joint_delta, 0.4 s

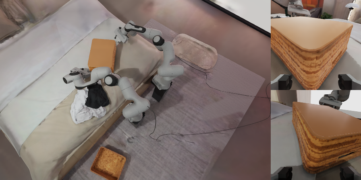R joints -22 -73 -116 -72 -111 77 162, -746 -276 606, -16 81 -57, 96 25 9, 66. L joints 135 80 62 -63 -1 121 -58, -783 269 597, -20 -84 -50, -98 17 10, 64. Camera 184 -469 2010, -24 26 -94, 74 67 0

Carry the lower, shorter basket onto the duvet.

R440564573396532460395499 L440463494488526413482502
